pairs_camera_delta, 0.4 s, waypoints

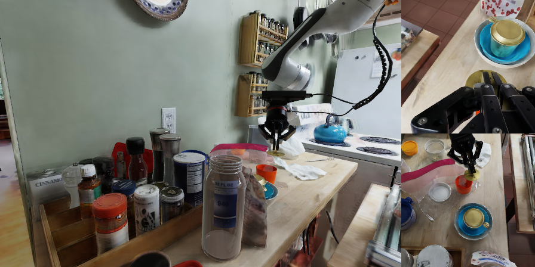R 255 43 655, -24 80 -55, -94 -7 32, 7. Camera 315, 2 -98 -20

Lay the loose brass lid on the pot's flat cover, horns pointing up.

position x=-73 y=+18 z=-80 rotation rx=+1.4 ry=+1.8 rz=+0.9 grip=-6
